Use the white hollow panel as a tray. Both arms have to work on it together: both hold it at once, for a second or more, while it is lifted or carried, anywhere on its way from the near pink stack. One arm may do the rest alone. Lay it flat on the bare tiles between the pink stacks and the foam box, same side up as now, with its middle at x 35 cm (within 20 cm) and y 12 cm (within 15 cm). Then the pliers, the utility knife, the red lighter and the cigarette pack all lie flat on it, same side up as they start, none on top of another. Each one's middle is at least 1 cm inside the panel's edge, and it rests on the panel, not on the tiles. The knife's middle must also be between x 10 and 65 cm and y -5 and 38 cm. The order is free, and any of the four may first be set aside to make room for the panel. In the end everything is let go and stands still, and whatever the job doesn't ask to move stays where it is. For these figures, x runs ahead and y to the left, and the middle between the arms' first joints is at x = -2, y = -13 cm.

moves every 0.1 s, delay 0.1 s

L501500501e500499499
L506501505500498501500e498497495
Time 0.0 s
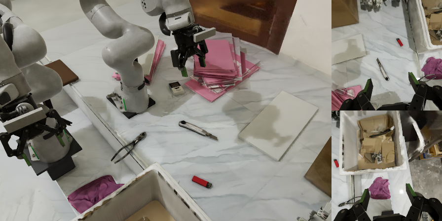C544 R422645358531588465424501436088e336598482 L528646451528590466423500436088e418597551

L513502512500495503500e497494488
L519503519500492504500e496489480
L524504524501491505500e496487475
L527505531500489506500e496485471
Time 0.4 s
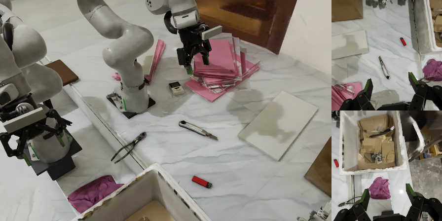C544 R422645358531588465424501436088e336598482 L534648459527591469431496428088e417594545

L531506538500487507500e499483466
L532506546499486507500e501482463
L532508553498484508500e505481461
L531509560497483508500e510481460
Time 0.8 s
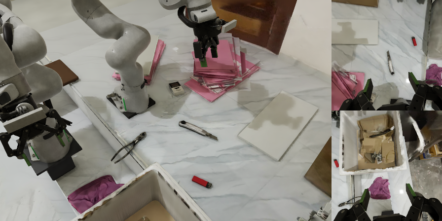C544 R422645358531588465424501436088e336598482 L547651477524593473450488414088e418588531

L529510568497481508500e516480460
L525510575495480508500e522480461
L519511583494479508500e527481464
L512513588493478508500e532482469
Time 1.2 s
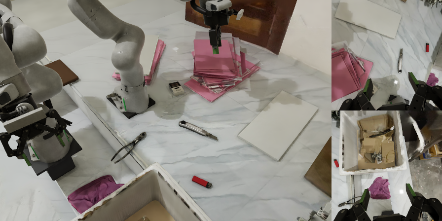C544 R422645358531588465424501436088e336598482 L558656509521594473480477405088e425580516

L503514592493477507500e536484476
L494515596492476506500e538486482
L483516599492476504500e539488489
L472516598491476503500e539490497
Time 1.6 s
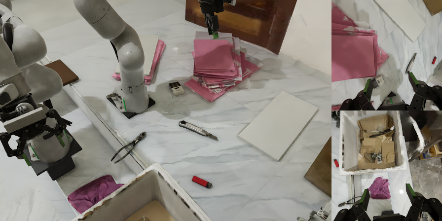C544 R422645358531588465424501436088e336598482 L555662550524593471518467408088e439574509

L462518595491475502500e538492505
L451518592491476501500e535494512
L442519587492476500500e531497518
L433519580492476499500e526499523
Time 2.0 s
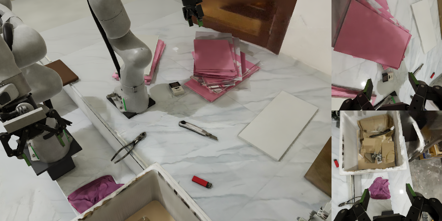C544 R422645358531588465424501436088e336598482 L534670590533590470552456426088e453572512

L427520570493477498500e519501526
L423520561494478498500e514502528
L420520552495479498500e508504529
L420519542495480497500e503505529
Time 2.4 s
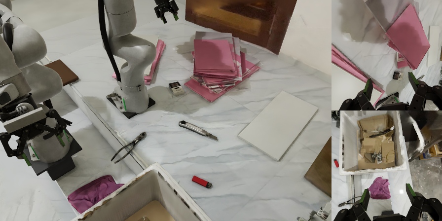C544 R422645358531588465424501436088e336598482 L501679616545586476572450453088e459573522

L422518533496481497500e499506528
L426517525497483497500e496506525
L433515518498485497500e493506522
L439514512498487497500e491506520
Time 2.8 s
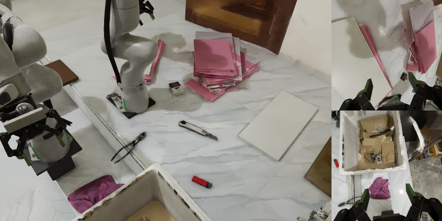C544 R422645358531588465424501436088e336598482 L468686627553583486580445476088e457575532

L448512507498489498500e490506516
L461509504499491499500e492505512
L474506503499494499500e495503508
L486504502500497499500e497502505
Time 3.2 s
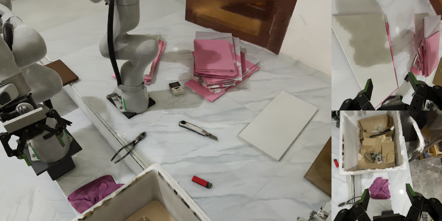C544 R422645358531588465424501436088e336598482 L450690629556582492581443488088e454577538

L494502501e499502504
hold
hold
hold
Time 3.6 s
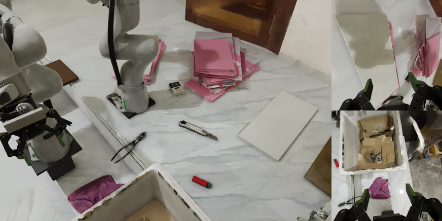C544 R422645358531588465424501436088e336598482 L449691629557582492581443489088e454577539

hold
L494511503499500494488
L486521506498499488488
L479529509498499485479
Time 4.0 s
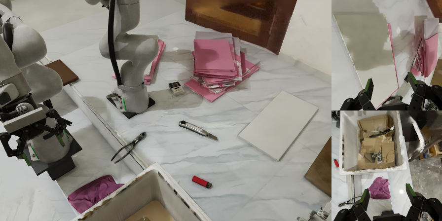C544 R422645358531588465424501436088e336598482 L448693629561579492578438490081e453579542

L482526510498500486488
L485522510499500486477
L483524509499500486486
L482526508498500485477
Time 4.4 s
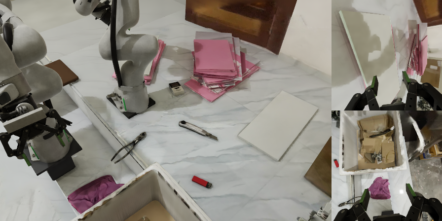C544 R422645358531588465424501436088e336598482 L439706633578562491561421493056e445593562

L484524509498500486484
L491513507499500492489e492529523
L495513504500500496490e501522517
L499513503500501498500
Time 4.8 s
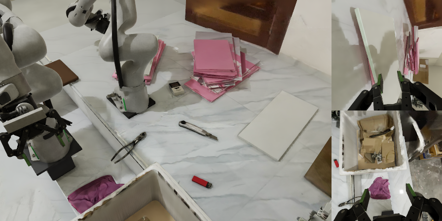C544 R422645358531588465424501436088e336598482 L435714635586551490550414494041e438607572

L496520503499500497500
L494512501
L498506502e505509507
L502506501e510507508
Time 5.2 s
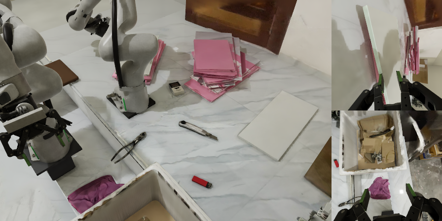C544 R422645358531588465424501436088e336598482 L433719635587548490548412495036e438612576

L502512500
L500510500
L497506501
L499506501
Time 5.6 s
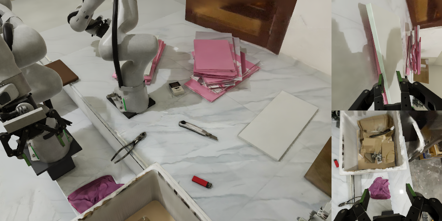C544 R422645358531588465424501436088e336598482 L434723635587548490548412495036e440614578

L501509501e505509506
L500508501e506509506
L500504500
hold
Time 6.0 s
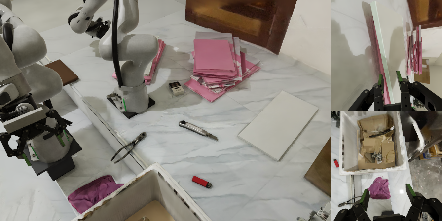C544 R422645358531588465424501436088e336598482 L434726635587548490548412495036e441617580

hold
hold
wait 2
L506503500
L512506499
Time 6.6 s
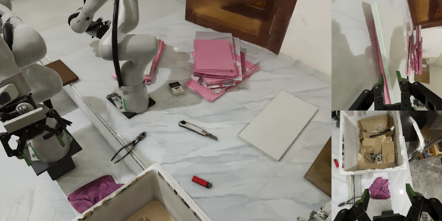C544 R422645358531588465424501436088e336598482 L434726635587548490548412495036e442617580

L510506499
L508505499
L506503499
L508504499
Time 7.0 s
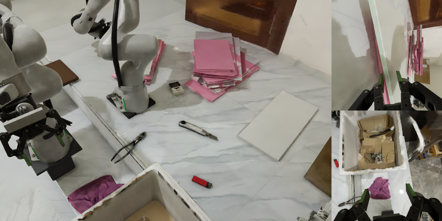C544 R422645358531588465424501436088e336598482 L438727635587548489548412495036e443617580

L506504500
L504503500
L504503500
L507504500
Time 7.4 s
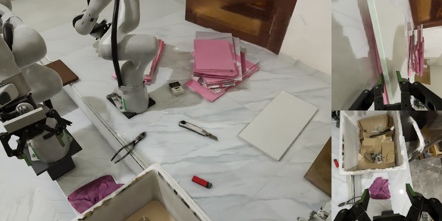C544 R422645358531588465424501436088e336598482 L440729635587548489548412495036e445616580

L507504500
L504502499
L502502499
L502502499500501500463
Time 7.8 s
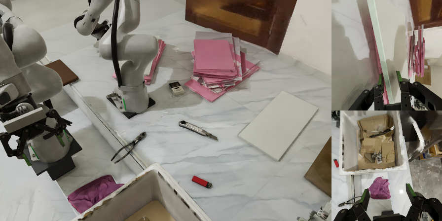C544 R422645358531588465424501436088e336598482 L441729635587548490548412495036e445616580

L503502499500501500463
L503501499500501500466
L502500499500500500475
L500501499500500500478
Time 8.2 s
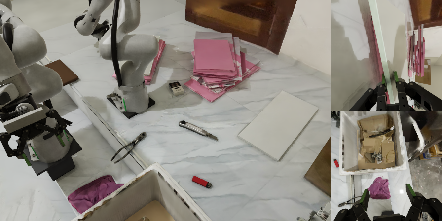C544 R422645358531588465424501436088e336598482 L442730635587548489548412494022e445616580

L500501499500500500478
L500491499500500500478
L500482499
L501471500
L501467500500500501480
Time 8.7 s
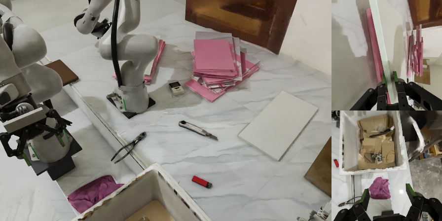C544 R422645358531588465424501436088e336598481 L442724634587548489548412494019e446612578

R512496501503498498500 L502466500499500499481
R524493503506497496500 L503464499499500496483
R524493502507497496500 L501472500499500496485
R520494501506497496500 L501472500499499497486
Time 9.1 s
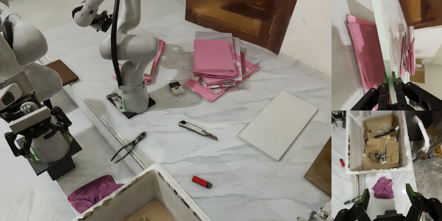C544 R429643359535589472426508434088e336594476 L444711634589545489545411495012e447606574

R519493502506497496500 L503467500498499497488
R523493503506497496500 L505461500498500496488
R524493501506497496495 L504462500499500496488
R525494502506497496495 L506464499499500495490
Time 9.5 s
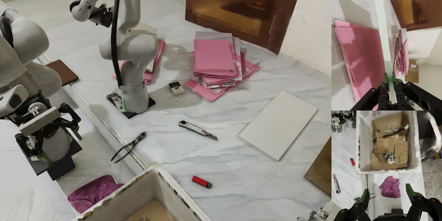C544 R438641360541589480429518432087e337589468 L445698634590541488541409496012e447601570

R522494502505497496500 L506467500499499496490
R526493502507497496500 L511467500499501496490
R530492503508496495500 L518468500498504496490
R535491504508495495500 L527473501498507495490
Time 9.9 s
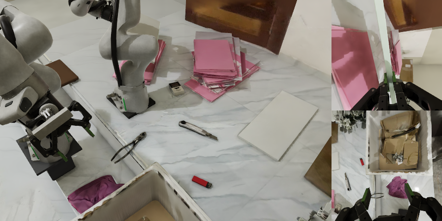C544 R448638362547587490434528431083e339584460 L450686634592536486536407497012e448597567

R535492504508496495500 L529480502499508496490
R534492505508496495500 L530485501499508496490
R534493505508496495500 L530485501499509497490
R534494505507496496495 L530484501499509496490
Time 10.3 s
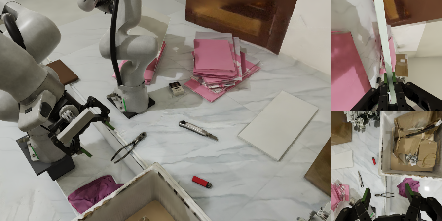C544 R463635364553584503440540431083e344579449 L464680635591531474531405494012e452596567

R534493505507496496495 L530485500499509496490
R534493506507497496495 L530487499498508496490
R534494506507497496500 L531488499498508497490
R534496507507496496500 L531488498498508497490
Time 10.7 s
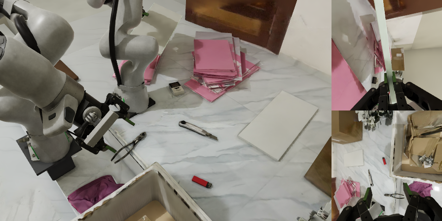C544 R477633367558581513445550433077e352575441 L477676634589527462525404491012e456597568

R534496507507496495500 L531489497499508497490
R534496507507497496500 L530491496498507497490
R534496508507497496500 L531492495498507497490
R534496509506497496495 L531493494498507497490
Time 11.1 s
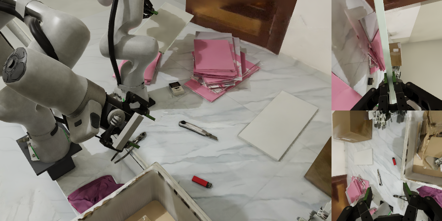C544 R491632371561576524451560436077e361573434 L491674632585523452521403491012e460598569

R533497508506497496495 L531493493498507497490
R533497509506497497495 L532494493498507497490
R534498510507497497500 L532494493498507497490
R534499510506497496500 L531494493498507498490
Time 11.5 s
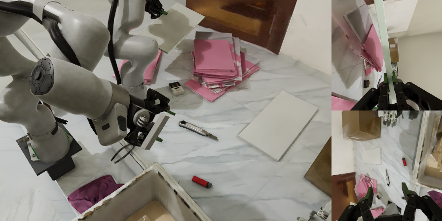C544 R505631375563570533456567440070e371572430 L505673628579519442517402490012e465598570

R533499511506497496500 L531494492498507497490
R532499512506497496500 L530494491498507497490
R532499512506497497500 L531495491498507497490e506503502
R532501512505497497500 L530494490498507498490e506503501
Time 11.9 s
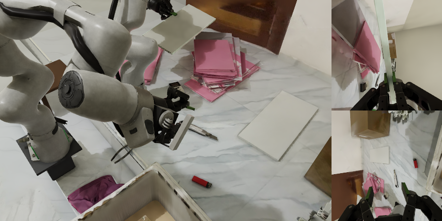C544 R518631380565564541462574445070e381572426 L518672623573516434513401491012e470600570

R532500514505497497500 L529494490498507498490
R532501514506497496494 L528495488498507498490
R531502515506497496494 L529495487498507498490
R531502515505498497494 L529494487498506498490
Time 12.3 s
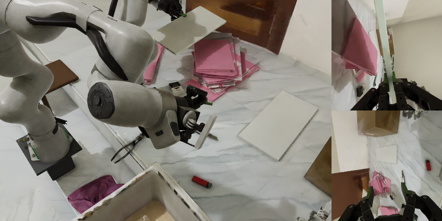C544 R531632386566557549468580449064e392574425 L531672618566513426509401491012e474601571

R531502516505498497500 L528494487498506498490
R531502517505498497500 L528495486498506499490
R530504517505497497500 L528496486498506499490
R529504518505497497500 L528495485498506499490
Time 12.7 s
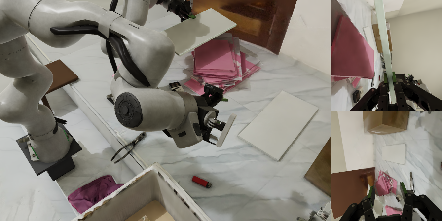C544 R542634393566552554472584454064e400576424 L542671612560511421507401492012e478602570

R529504519505498497500 L528495484497506498490
R528505518505498497500 L528495483497507498490
R528505520505498497500 L527495484498507499490
R528505520505498497494 L526494483498507499490
